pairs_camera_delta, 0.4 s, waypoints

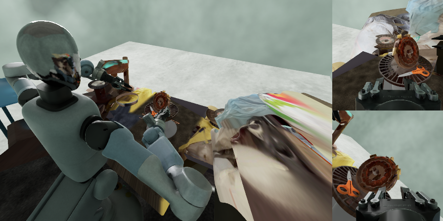R -6 -13 1095, 18 -46 87, 80 -45 -40, 32. L -235 -141 1223, 87 42 27, -2 58 -81, 42. Camera 841, 0 -81 -58

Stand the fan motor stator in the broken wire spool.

R: position x=-44 y=-11 z=+40 rotation rx=+1.4 ry=+7.7 rz=-0.7 grip=-1 | L: position x=-1 y=+0 z=+1 rotation rx=-0.2 ry=-0.2 rz=-0.1 grip=-1
